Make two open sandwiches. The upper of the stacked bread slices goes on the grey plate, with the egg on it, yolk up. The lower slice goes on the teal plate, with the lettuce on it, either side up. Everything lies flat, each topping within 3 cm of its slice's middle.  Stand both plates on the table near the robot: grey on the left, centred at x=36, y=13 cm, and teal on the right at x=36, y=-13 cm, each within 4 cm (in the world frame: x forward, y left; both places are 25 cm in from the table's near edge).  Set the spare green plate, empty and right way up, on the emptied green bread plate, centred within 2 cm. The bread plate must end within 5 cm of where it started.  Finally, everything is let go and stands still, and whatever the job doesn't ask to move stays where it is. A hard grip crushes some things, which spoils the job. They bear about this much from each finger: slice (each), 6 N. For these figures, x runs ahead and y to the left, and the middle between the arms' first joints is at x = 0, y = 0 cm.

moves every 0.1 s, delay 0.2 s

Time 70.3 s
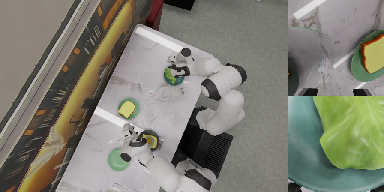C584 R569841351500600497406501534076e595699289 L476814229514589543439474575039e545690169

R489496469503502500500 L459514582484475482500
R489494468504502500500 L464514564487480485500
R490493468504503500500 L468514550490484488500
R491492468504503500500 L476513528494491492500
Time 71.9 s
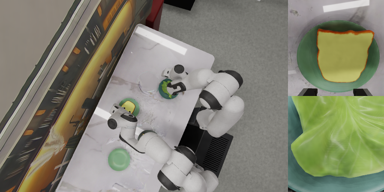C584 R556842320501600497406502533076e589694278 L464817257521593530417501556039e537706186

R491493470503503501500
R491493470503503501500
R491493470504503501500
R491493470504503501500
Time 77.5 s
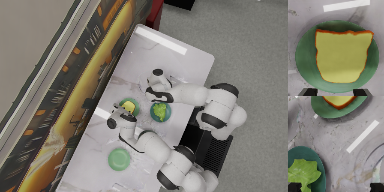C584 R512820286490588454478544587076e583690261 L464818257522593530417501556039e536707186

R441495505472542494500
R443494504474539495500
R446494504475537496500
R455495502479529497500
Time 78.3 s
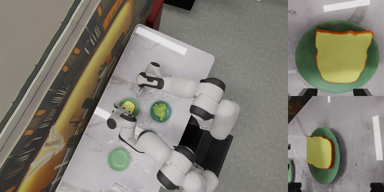C584 R487819290461571441539571559076e575699268 L464818257522593530417501556039e536707186

R492495496495500503500
R492495496495500503500
R492495496495500503500
R492495496495500503500
R492495496495500503500
R493496497496501503500
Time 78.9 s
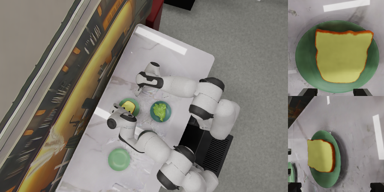C584 R487819289460570440539572558076e574699269 L464818257522593530417501556039e536707186

R495498498
R497500499
hold
hold
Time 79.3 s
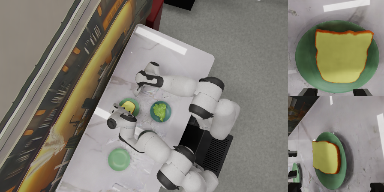C584 R485817289458567438538575555076e574700270 L464818257522593530417501556039e536707186

hold
hold
hold
R497505495 L493507491507500497500
R493511490 L486514483513500493500
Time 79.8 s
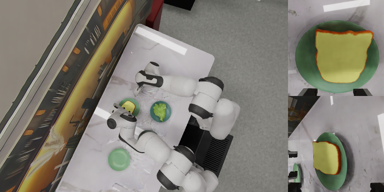C584 R485818289458566438538575555076e574700270 L464818257522593530417501556039e535707185

R485520482 L475525471522501488500
R479527476 L467534461529501484500
R476532475 L467536464529501484500
R475534475504500499500 L468534473528501486500
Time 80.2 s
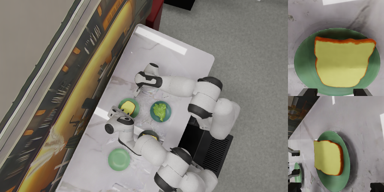C584 R482820284458564436537577553076e572702270 L460823249529586542417501555039e529710181

R477530479504500499500 L478528492521502491500
R480526483504500499500 L487523508515502495500
R484520488504501499500 L495517519509502499500
R488516492504501499500 L500513524506502501500
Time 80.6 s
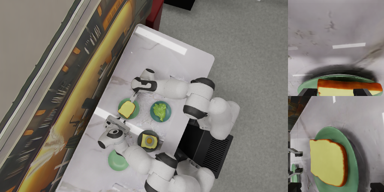C584 R476829276459564436536576553076e566708270 L453834238538573557416501555039e518717174

R489511493504501499500 L502506525505501501500
R490507492504501499500 L501501523505501502500
R490506492504501499500 L501501522505500502500
R491505492504502499500 L500502520505499502500
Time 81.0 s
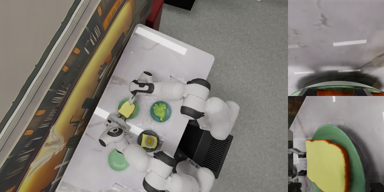C584 R474832273459565436536576553076e564710269 L456836243539572557417501556039e517720175

R494505496504502499500 L501504519505499502500
R497504499503502499500 L502505519505499502500
R498503501503501499500 L503506519504499502500
R499503502503501499500 L504506519504500501500
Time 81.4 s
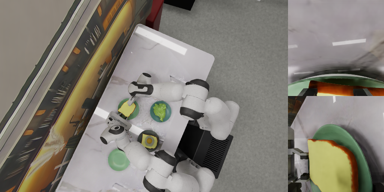C584 R472832271459565436536576554076e563711269 L457836247538572557417499556039e518721177

R499503502503501499500 L504505518504500501500
R499503502503501499500 L504504518503499500500
R499503502503501499500 L503503519503499499500
R499503502503501499500 L503502519502498498500
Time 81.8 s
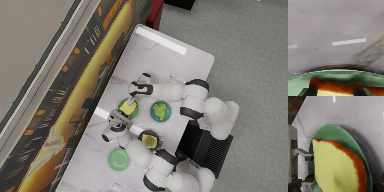C584 R472832271458565436536576553076e563711269 L460837250539572557418499557039e518721178

R499503501503501499500 L503502520502498498500
R499502500 L503503521503498499500
R499502499 L501503519503498500500
L499503516503498500500
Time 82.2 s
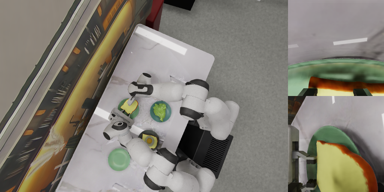C584 R472833272458566438537575555076e563711268 L463837253540572557418500558039e519721179

L496503513503498500500
L495502510503497500500
L494502509503497500500
L494502509503497500500
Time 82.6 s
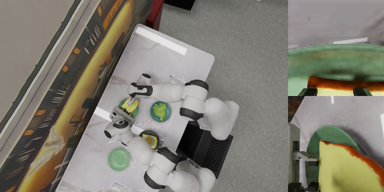C584 R472833272458567438537574556076e563711268 L464838255540572556418500558039e520721180

L495502509503498500500
L495503508503499500500
L496503506
L497502503
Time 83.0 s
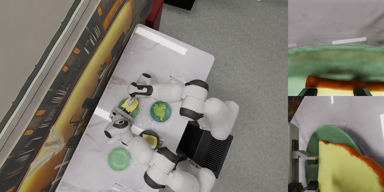C584 R472833272458567438537574556076e563711268 L463838257539571558417499556039e519722181

L499502501
hold
hold
L502501499
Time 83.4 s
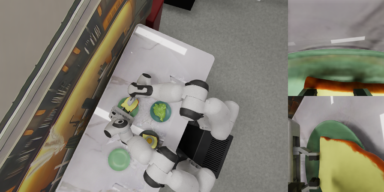C584 R472833272458567438537574555076e563711268 L462838258538571559417498555039e519723181

L502500499
L502500499
L501500499
L501500499
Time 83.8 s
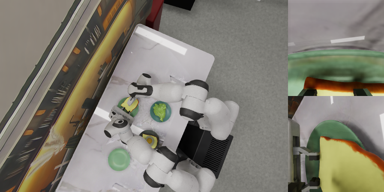C584 R472833272458567438538574555076e563711268 L462838258538571560417498556039e519723181

L501500499
hold
R504498505 L502500500
R507498511499500501500 L502500501
R507496514497500502500
R507493515494500504500 L501500500
R506490513492499506500
R505488512490499507500
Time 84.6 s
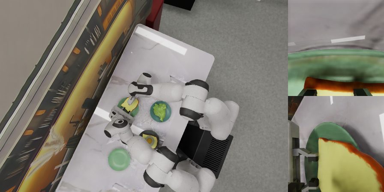C584 R473832274458565437538576553076e564711269 L462838258539571559417498556039e519723181

R504486509489499509500
R503484506488499511500
R501482502489499511500
R500481500490499511500
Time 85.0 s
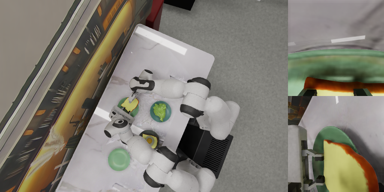C584 R474829277455557432535582546076e565711272 L462838258539570559417498556039e519723181

R498482497493499509500
R497482495496499507500
R499490497498499505460
R502496500500499504460
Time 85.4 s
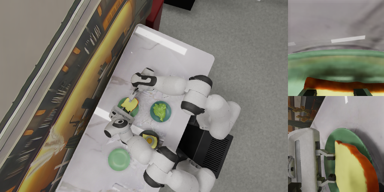C584 R473825276451549427530587539076e566711274 L462838258539570559417498556039e519723181

R504499502500499503469
R505501503500499503490
R506502503500499503510
R506503504500499503500
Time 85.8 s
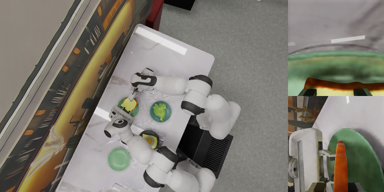C584 R472825276451548427529587539031e566711275 L462838258539570560417498556039e519723181

R506504504500499503500
R506504504500499503500
R505502503500499503480
R505500503500498504480
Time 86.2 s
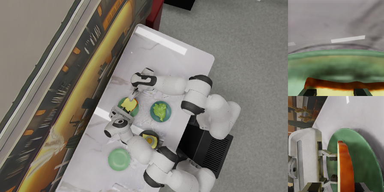C584 R472825276451548427530587538031e566711275 L462838258539570560417498556039e519723181

R504499502500498504494
R504498501500499503505
R503499501
R503499501
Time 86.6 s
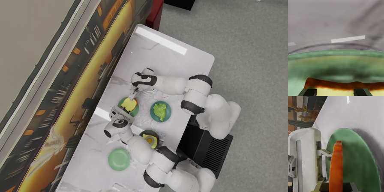C584 R473826276451548427529588539010e566711275 L462838258539570560417498556039e519723181

R503499501
R503499501
R503499501
R503499500
R503499500
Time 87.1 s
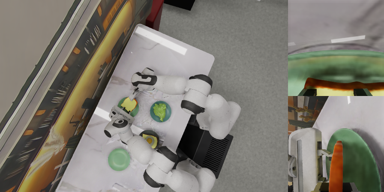C584 R473825277451548427527588539010e567711276 L462838258539570560417498556039e519723181

R502499500
hold
hold
hold
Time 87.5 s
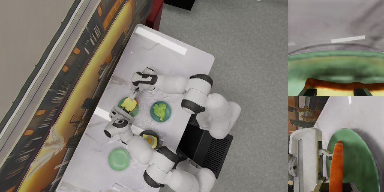C584 R473825277450547427526588539010e568710276 L463838258539570559417498556039e519722181

hold
R502490500 L498487494
R503481501 L496474488499499500500
R510465504 L503460483496497501500
R518452507 L511447479493495502500
R538447510502500498500 L543451484486491505460
R557448511503500496500 L574460491479487507460
R575457512503500494500 L600472496473484509476
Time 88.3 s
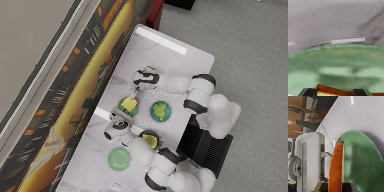C584 R477814279449545427524589539010e574703274 L466831254534575557414501550013e527713181

R586465511503500493500 L614479498471483510500
R591478510503500494500 L613480495471483510500
R592488510504500495500 L606478491473483510500
R591494509504499496500 L595477490475483510500
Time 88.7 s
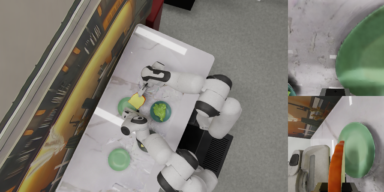C584 R499806284451549428527587541010e586692271 L499829255520591536406506535000e545700184

R565496505504499497500 L564478491483487508500
R563496505504499497500 L558480493485487507500
R540495502503499498500 L538483494490489505500
R550495505503498498500 L546484495487488506500
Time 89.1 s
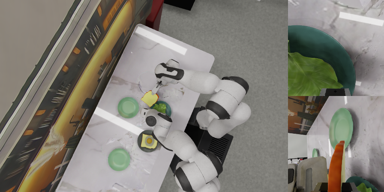C584 R518806287451552430530586543010e594686268 L521827254510598519403505523000e562693185

R560495509504499498500 L558485498485487507500
R574498513504499497500 L558486499486488506500
R581499515504500497500 L554486501488490504500
R579503514504500498500 L531488500493493502500
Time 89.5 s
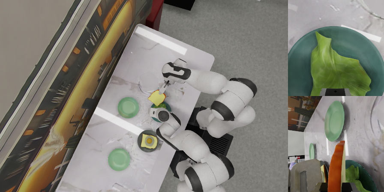C584 R533807289453555431531584545010e601683266 L536826253502600505401501511000e572690184

R574507513504499498500 L510489498496495501500
R556507509504499498500 L496489497499497500500
R540506507503499498500 L491490497
R518501503 L494490499
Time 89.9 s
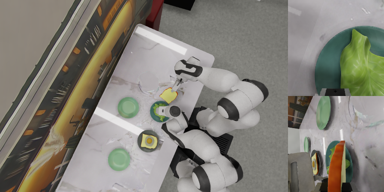C584 R556810293453557432533582547010e607681266 L544825253500600500400500506000e578689184

R503497502 L497490500
R497495502502498499500 L499490501
R497495502502498499500 L500490501
R497496502502498499500 L500490501
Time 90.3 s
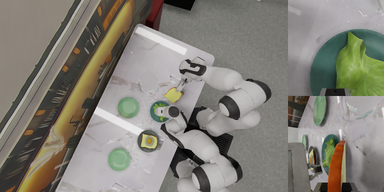C584 R560811293453557433533582547010e609681266 L543825253499600500400499505000e578689184

R498496503 L500490501
R498496503 L500490501
R498496503 L499492500
R499497503 L499496500
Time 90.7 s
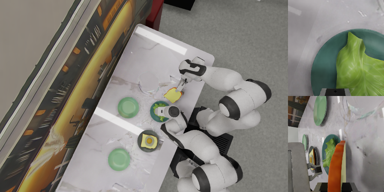C584 R560810293453557433533582547010e609681266 L543824253500600500400500506000e577689183

R499498503
R500499503 L501502499
R501500503 L501503499
R501501502 L501502500
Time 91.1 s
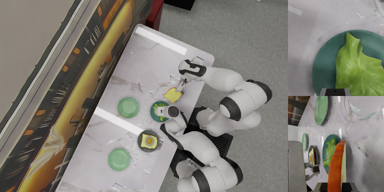C584 R559809293454558433531581549010e610681265 L542822253500600500400500505000e577688181

R501501502 L501502501
L501501502
L501501502
L501501502
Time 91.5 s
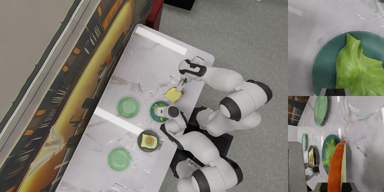C584 R559809294455558433532581549010e610681265 L542822253500600500400500505000e577688181

L501501502
L501501502
L500501501
L500501501
L499501501
L499501501
L505510501500501500500
L510519501500502500500
L516531500500503500500
L518539500
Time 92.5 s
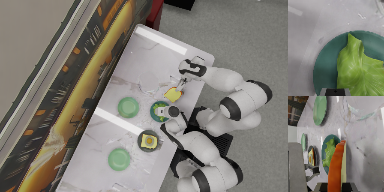C584 R559809294455559433533581549010e610681265 L544824253500600499400501506000e577689183

L510537500
L501531500
L493524501
L489519504
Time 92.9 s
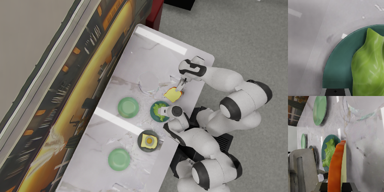C584 R559809294455559433533581549010e610681265 L550834252500600498400500508000e578692188

L483515506
L479513507
L475510507
L473508507
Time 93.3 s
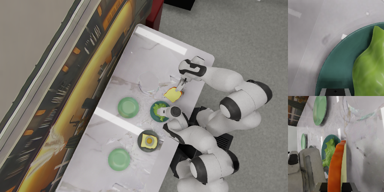C584 R559809294455559433533581549010e610681265 L547838252500600497400500507000e577696192

L473505508
L474502507
L478501507
L481501506
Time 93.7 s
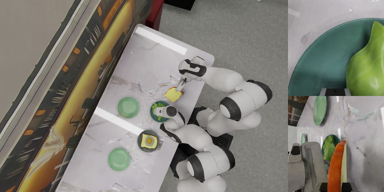C584 R559809294455559433533581549010e610681265 L540840252499600498400499507000e574697194

L490497505
L497493504
L501475503
L501457502501501497500
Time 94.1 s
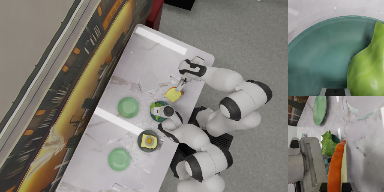C584 R560810294455559433533581549010e610681265 L536839253499600499400499507000e573697194

L484446502501499492532
L468441500501497487532
L441457499501493476525
L421476499502491468500
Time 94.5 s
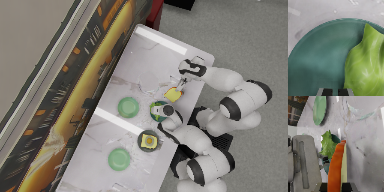C584 R560810294455559433533581549010e610681265 L533828255506600499400506504030e569694189

L417489501503490465500
L422498506504491466500
L443503513504494473500
L460506518504496479500
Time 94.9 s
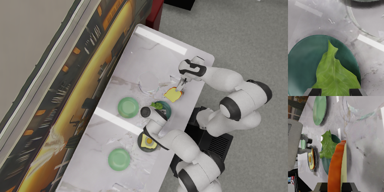C584 R560810294455559433533581549010e610681265 L509821250536593501407536491030e557696187

L482506520504499487500
L496504519504501493500
L502501516505502496500
L502497513505502497500
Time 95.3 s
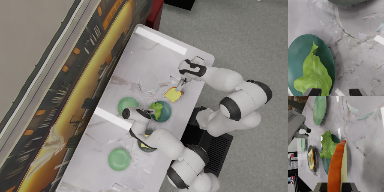C584 R560810294455559433533581549010e609681265 L502823252546589501412546488030e549701189

L500496509505501497500
L498495508505501497500
L498496507505501497500
L498496507505501497500
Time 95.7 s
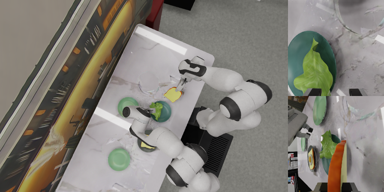C584 R559810294455559433533581549010e609681265 L503824253546589501412546489030e548702190

L498497505504501498500
L497498503
L498500501
L498500500
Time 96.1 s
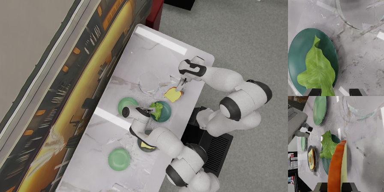C584 R559810294455559433533581549010e609681265 L503822255548588504413548491030e548703190

hold
hold
hold
hold
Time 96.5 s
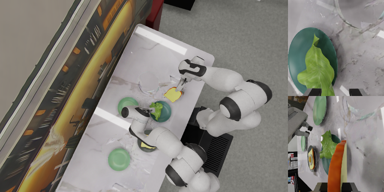C584 R559810294455559433533581549010e609681265 L502823255548587505413548492030e548703191

L508511506499505505500
L516522512499511509500
L519528515499513511500
L519530515499514512500
L515527509499510510500
L509523504499507508500
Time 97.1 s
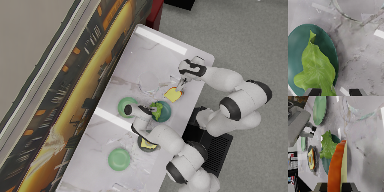C584 R559810294455559433533581549010e609681265 L508829260543590500410543501030e550705194

L505520499499504505500
L503518496499502504500
L503516496500501503500
L504514497500501503500
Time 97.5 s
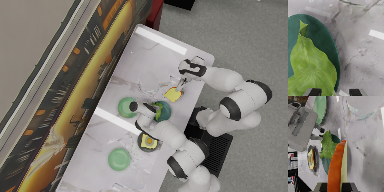C584 R559810294455559433533581549010e609681265 L510835260541591498409541503030e551708197

L503508499500501503500
L502502499501501503500
L500499500501501503495
L500498500501501503495
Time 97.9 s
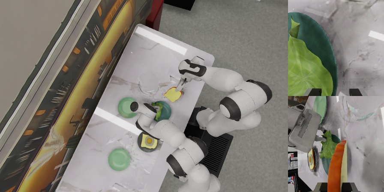C584 R559810294455559433533581549010e609681265 L510838260540591497409541503030e551709198

L500498500501501503494
L500498500501501503494
L500498500501501503494
L501498499501501502494
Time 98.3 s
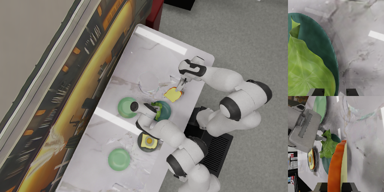C584 R559810294455559433533581549010e609681265 L510838260540592498408540504016e551709198

L501498497500501502495
L501498496500500501495
L501499495499500501495
L501499496499499500495
